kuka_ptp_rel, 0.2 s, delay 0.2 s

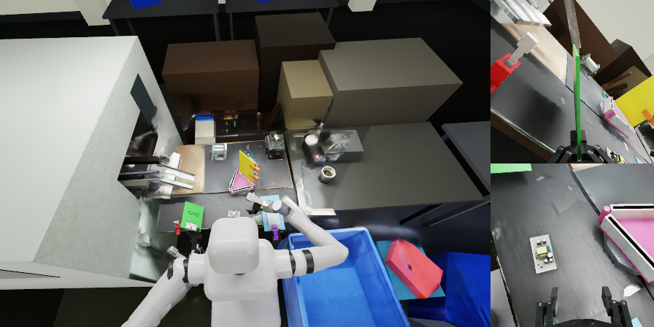R joints 14 49 -38 -118 21 42 28, 372 -72 78, 37 61 -70, 91 -41 12, 57. L joints 56 42 21 -115 -75 -49 -11, 253 245 59, 99 -6 -9, 3 -66 75, 4. Camera -110 -30 1330, 53 -2 -85, -6 -100 -2

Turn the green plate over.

R: PTP_REL {A1 4.28, A2 -3.52, A3 -4.04, A4 2.98, A5 -1.13, A6 0.59, A7 3.69}
R: GRIP(58.4)
L: PTP_REL {A1 -1.56, A2 -4.83, A3 0.93, A4 3.05, A5 -11.37, A6 6.86, A7 -10.83}
L: GRIP(0.0)
